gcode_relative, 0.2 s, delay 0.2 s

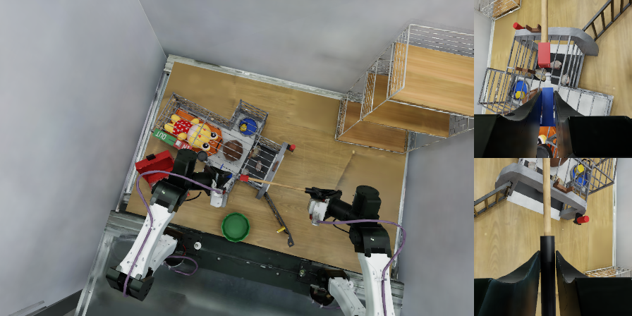R 290 -146 225, 29 77 -57, 88 3 48, 18. L 276 146 228, 26 -85 -45, -88 -2 -47, 14. Camera 172 93 1117, 19 4 -98, 23 -97 0

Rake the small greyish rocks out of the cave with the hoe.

T1 G91 G1 X0.0 Y0.4 Z-0.1 A0.0 B0.0 C0.0 S0.0
T2 G91 G1 X-0.4 Y0.1 Z-0.5 A0.0 B0.1 C0.1 S0.0
